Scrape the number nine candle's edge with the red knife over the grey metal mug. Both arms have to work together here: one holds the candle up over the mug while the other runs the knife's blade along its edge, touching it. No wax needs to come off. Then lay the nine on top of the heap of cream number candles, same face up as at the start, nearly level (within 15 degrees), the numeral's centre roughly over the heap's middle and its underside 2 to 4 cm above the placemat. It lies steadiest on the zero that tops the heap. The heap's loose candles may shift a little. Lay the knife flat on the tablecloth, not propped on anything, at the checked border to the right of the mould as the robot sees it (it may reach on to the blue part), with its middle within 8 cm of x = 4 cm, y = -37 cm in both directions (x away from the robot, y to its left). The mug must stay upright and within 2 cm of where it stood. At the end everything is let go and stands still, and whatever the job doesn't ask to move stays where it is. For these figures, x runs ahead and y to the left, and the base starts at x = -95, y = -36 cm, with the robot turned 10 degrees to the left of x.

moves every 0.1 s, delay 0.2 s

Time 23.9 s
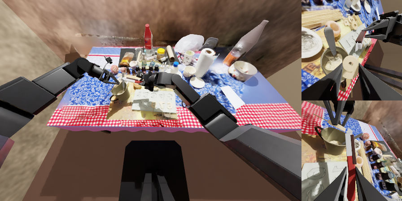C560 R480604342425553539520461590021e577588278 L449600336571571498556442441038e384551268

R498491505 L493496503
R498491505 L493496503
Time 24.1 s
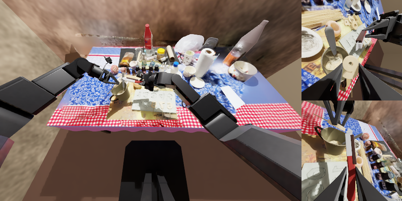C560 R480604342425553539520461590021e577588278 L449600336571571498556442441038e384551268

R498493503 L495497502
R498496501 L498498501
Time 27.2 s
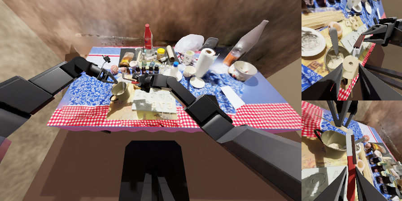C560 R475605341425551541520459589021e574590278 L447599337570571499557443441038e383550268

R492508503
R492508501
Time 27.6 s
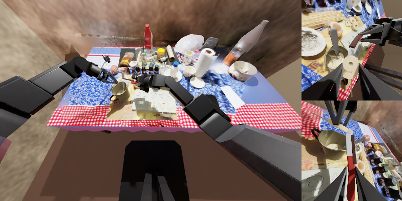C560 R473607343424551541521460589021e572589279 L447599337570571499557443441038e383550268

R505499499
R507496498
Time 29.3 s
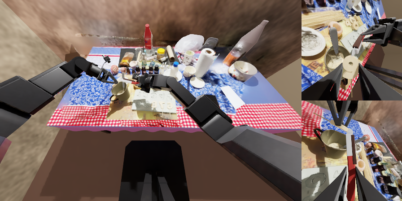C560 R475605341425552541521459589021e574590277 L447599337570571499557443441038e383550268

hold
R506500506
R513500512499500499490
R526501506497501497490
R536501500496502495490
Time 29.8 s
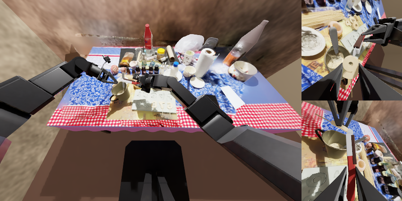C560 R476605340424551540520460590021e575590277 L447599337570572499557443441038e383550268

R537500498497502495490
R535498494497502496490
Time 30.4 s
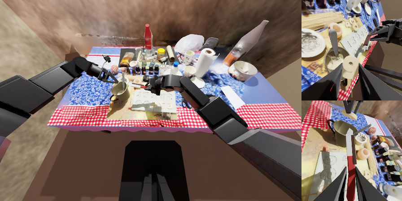C560 R491607333428561531514469594021e587588273 L448598338571571500557443440038e383549268

R528498490496501496490 L497502498
R537499487496501495490 L498502499
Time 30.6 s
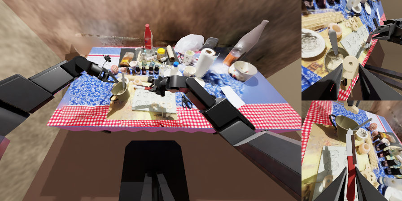C560 R497607331429564530514471595021e591588271 L448598338570571499557443440038e383548269

R530501498498503496490
R526500497498502497490 L508502501501501502490
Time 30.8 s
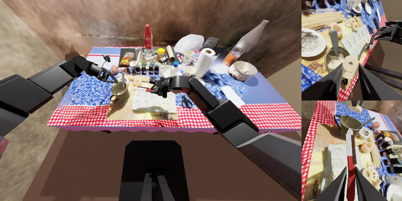C560 R501607327430566527512475596021e595587269 L447598337570571500557444440038e383548269

R528499491497501497490 L514501502502501504490
R539502488497502495490 L521499503503502504490
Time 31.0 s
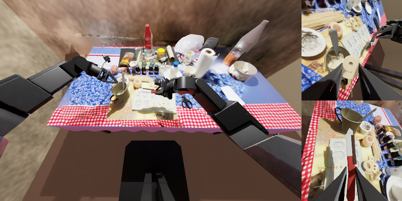C560 R506607325432569525512477596021e599586267 L447599337570572500558444441038e383548268

R531503497498503496490 L520494502503503501490
R526502496498502497490 L530495503503504503490
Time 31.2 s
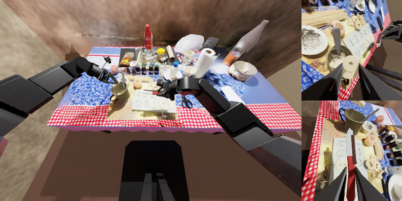C560 R511607321432570522511479597021e603585265 L447600338566575501561447441038e383548269

R527501492497501498490 L539498505504504507490
R539505489497502495490 L551494505506507507490
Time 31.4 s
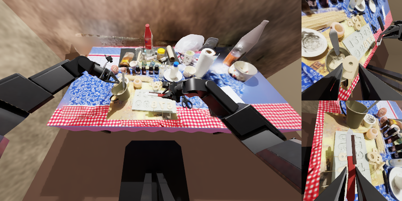C560 R516608319434572521511481598021e607583262 L449600338564577502562449441038e384548270

R530505498498503495490 L539493502505506503490
R526503497499502497490 L536496502504505503490
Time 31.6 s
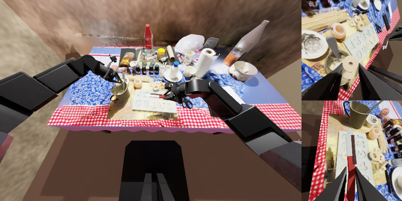C560 R521609316435573518510484598021e611582260 L454601340558581503565455439038e386548273

R528503493498501498490 L536501506504504507490
R540507489497502496490 L549500507505506507490
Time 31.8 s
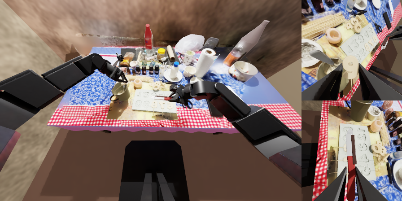C560 R526610314437576517510485598021e615580257 L460600341556583504565459436038e388549276

R530505498498503496490 L541496502504506503490
R526504498498503497490 L536500502503505503490
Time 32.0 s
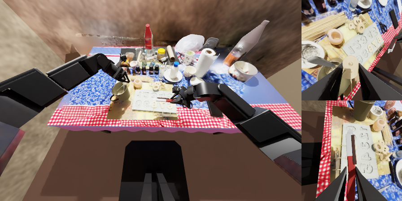C560 R531611311437576515508488599021e618578254 L465602343550586506568465435038e391549279

R528505494498502498490 L533505507504503506490
R540510490498502496490 L545505509505504507490
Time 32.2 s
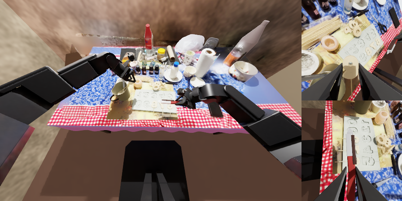C560 R536612309439578514509489599021e622575252 L471602343548587507566469432038e396550283

R531507497499503496490 L536502504503504503490
R528505499499503497490 L531505505502503503490
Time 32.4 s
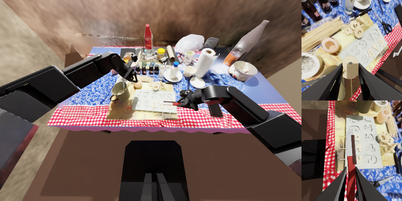C560 R542614305439579511508492599021e625573248 L478604345542590510568476430038e401551287

R531506496499502497490 L528509511503502506490
R542512492497502495490 L539512513504503507490
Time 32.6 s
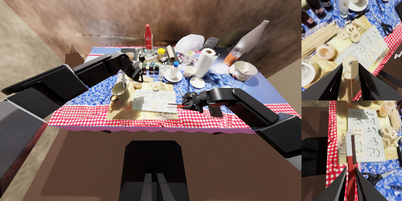C560 R545614303440579510508493599021e627571246 L483604345541591510567478429038e404552290

R533509499498503495490 L533505506502503503490
R531509501499504496490 L529506506502502503490
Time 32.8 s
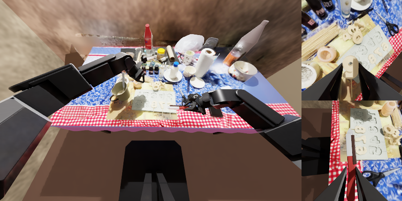C560 R549615300439579508506495600021e630569243 L486607348536593512567483428038e408553292

R536510497498503496490e509490485 L527510512503501506490
R547515492497504494490 L537513513503502507490
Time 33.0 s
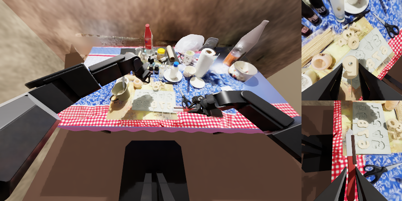C560 R553616298440580507506496600021e632566241 L493608348534593512566485426038e414554296

R534510502499505495490 L533506506502503504490
R531512500498504496490 L527510506502502503490
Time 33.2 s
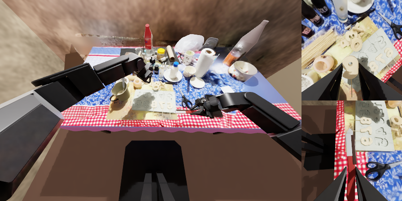C560 R559618295441581505505497600021e634564238 L496611351529595514567490427038e419554298

R531515498498503497490 L522515510503501505490
R537519497498504495490 L524517509502500505490
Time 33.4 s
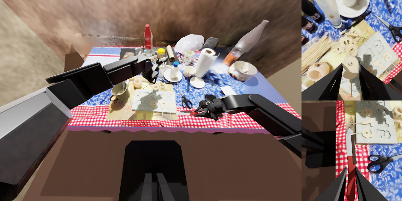C560 R563619294442582504505499600021e635562235 L503612351528595515565493425038e425554301

R529520502499504495490 L524515504502502502490
R519519506499504497490 L514515503
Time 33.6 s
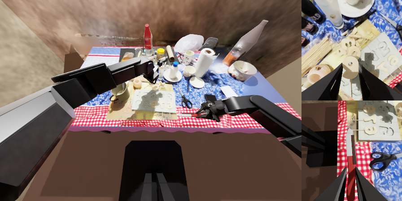C560 R567622292443582503505500600021e636562234 L505616354524596517566497425038e429555302

R513518506499504498490 L504517502
R509515506500504498490 L505514501500500502490
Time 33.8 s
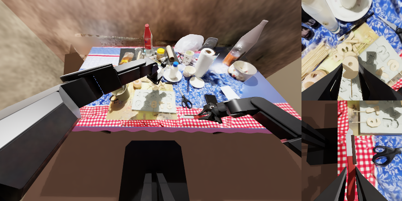C560 R571625291445583502505501600021e636561232 L509618355524596518565498424038e434555303

R507513506500503499490 L509513497
R507512507501503499490 L511511496
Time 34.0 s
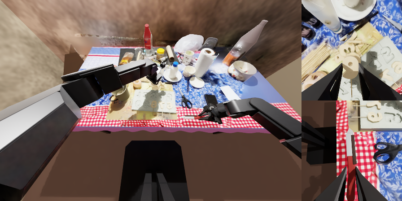C560 R573628291445584502506501600021e636562232 L507621356522596519566500425038e434556303

R507512509501503498490 L508511496
R506511507500503498490 L506512496
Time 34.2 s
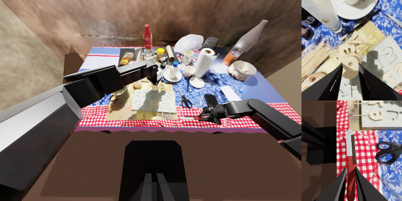C560 R573630290445583502506501600021e635563232 L508622356522596519566500425038e435556303

R506511507500503499490 L507511496
R506512507 L509511496
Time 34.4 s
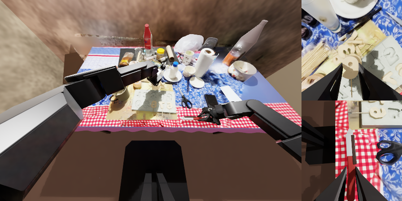C560 R573631291445584502506501600021e635564232 L508624356521596519566500425038e436557303

R506510507500503498490 L509508496
R506507506500503498490 L508506496
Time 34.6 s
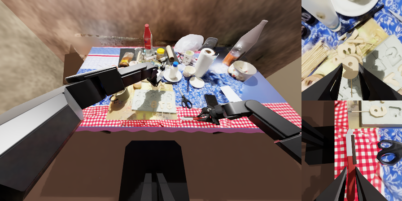C560 R573633291445583503506501600021e634565232 L508625356521596519566500425038e436557303

R506504506 L508503497
R506504506500502499518 L508503497499501499515
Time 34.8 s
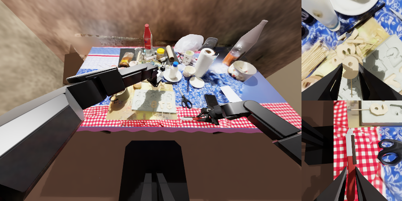C560 R573634291445584503506501600021e634566232 L508626356521596519566500425038e437558303

R506504506500502499518 L508502497499501499515
R507505507500503498517 L508502497499501500514
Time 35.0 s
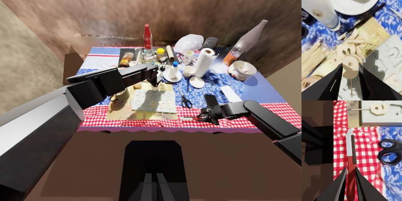C560 R573634291445583502506501600021e634566232 L508627356521596519566500425038e437558303

R505503506 L507501497
R502501504 L504501498
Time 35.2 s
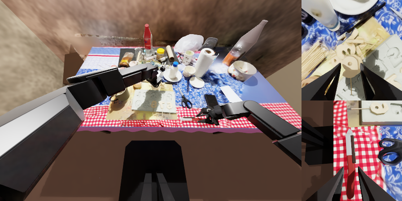C560 R573634291445584502507502600036e634566232 L508627356521596519566500425049e437558303

R501499504 L500502499
R501499503 L499502499
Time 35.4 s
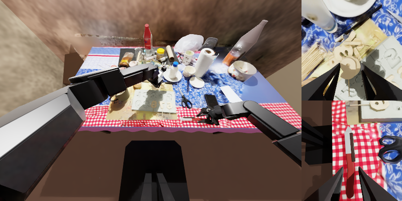C560 R574635291446584502508502600037e634566232 L510627355522596518565500424051e438558303

R500499503
hold
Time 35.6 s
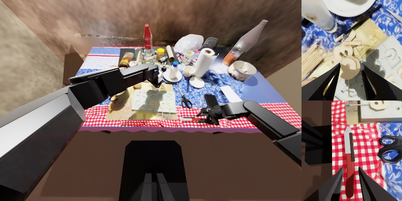C560 R574635291446584503508502600037e634566232 L510627355522596518565499424051e438558303

hold
hold
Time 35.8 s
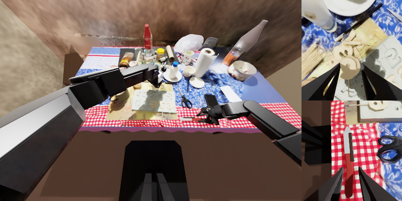C560 R574635292446584503508501600037e634566232 L510627355522596518565499424051e438558303

R501492500 L500491500
R500483500 L500482500
R502471500 L500469500
R507463500 L498459501502500498500
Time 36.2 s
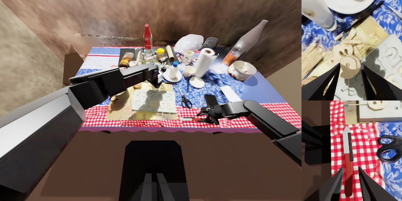C560 R574633292446584503510503599037e634565232 L510627354520597516565499424051e438558303

R514458500503498498500 L489450502503500498500
R517456498502498499500 L483449497503500498500
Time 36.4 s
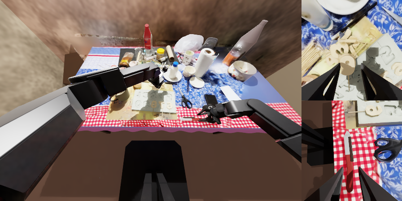C560 R574629292446584503510503599037e635563232 L511623352520597515565498424051e437557303

R518460497 L484454494503500498500
R517466498502498498500 L487460493503501498500
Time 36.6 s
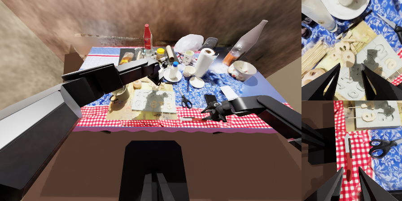C560 R577621292445584504510502599037e638557232 L509615352520597516565498424051e433554303

R508480497 L494473497
R502491496 L497484501
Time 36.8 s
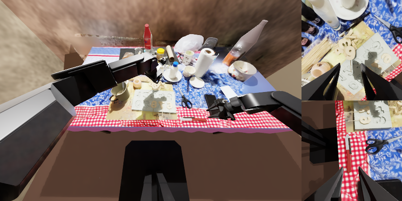C560 R581614293446584505511502599037e641550231 L506608350521596516565499424051e429552303

R497498496 L497492503
R497498496 L496493503
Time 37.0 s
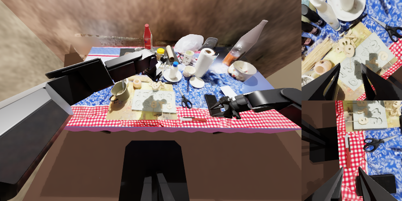C560 R583611293447585505511500599037e643547231 L505605349522596517565499424051e427551303

R497498495 L496493503
R498499497 L496494504
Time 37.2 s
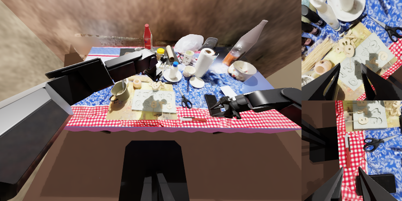C560 R583611293447585505510500599037e643546231 L505605349522596517564499424051e427551303

R498500497 L497496503
R500500498 L499498501
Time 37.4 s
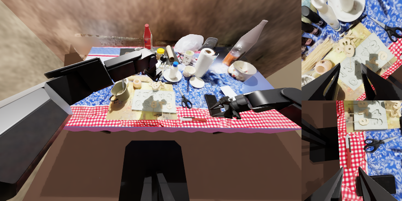C560 R582610292447584505509500600037e643546231 L505603350522596518565499424051e426550303

hold
hold
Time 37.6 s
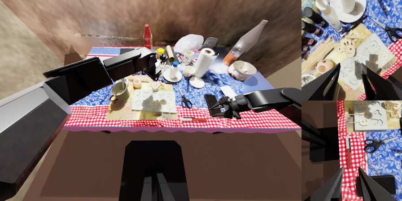C560 R582610292447584505509500600037e643546231 L505603350522596518565499424051e426550303

hold
hold
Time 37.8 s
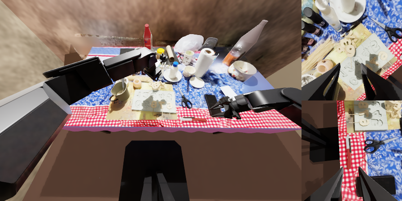C560 R582610292447584505509500600037e643546231 L505603350522596518565499424051e426550303

hold
hold
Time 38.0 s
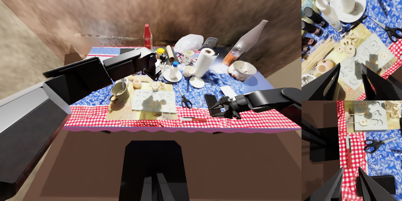C560 R582610292447584505509500600037e643546231 L505603350522596518565499424051e426550302

hold
hold
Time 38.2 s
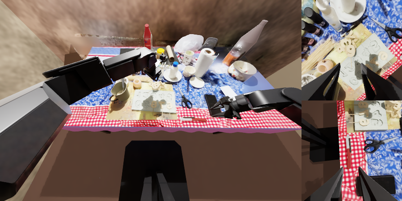C560 R582610292447584505509500600037e643546230 L505603350522596518565499424051e426550302

hold
hold
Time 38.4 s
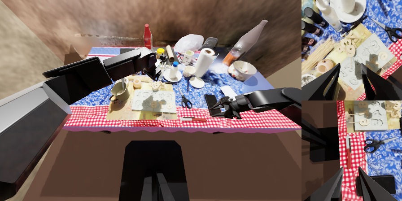C560 R582610292447584505509500600037e643546230 L505603350522596518565499424051e426550302

hold
hold
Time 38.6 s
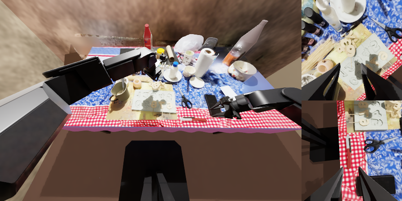C560 R582610292447584505509500600037e643546230 L505603350522596518565499424051e426550302

hold
hold
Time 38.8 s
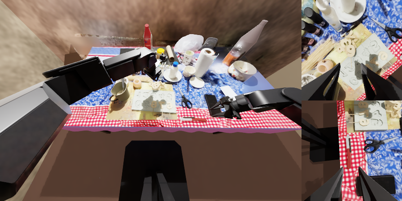C560 R582610292447584505509500600037e643546230 L505603350522596518565499424051e426550302

done
